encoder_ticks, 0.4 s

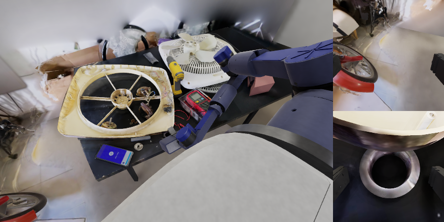R joints -45 58 -16 -120 -2 96 113, 295 -326 20, 65 -15 -75, -22 -98 0, 71. L joints 73 90 -79 -83 9 44 -16, 591 418 54, 83 -2 -56, 0 -100 3, 82. Base. Head -43 53. Camera 23 -54 739, 44 -41 -80, -68 -73 0
1540,2705,1868,680,2023,3143,3333,71,2884,3077,1150,1103,2151,2554,1865,82,0,0,2048,1559,2650

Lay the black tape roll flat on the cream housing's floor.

1540,2704,1873,687,2028,3134,3332,16,2884,3077,1150,1103,2151,2554,1865,82,0,0,2048,1560,2650
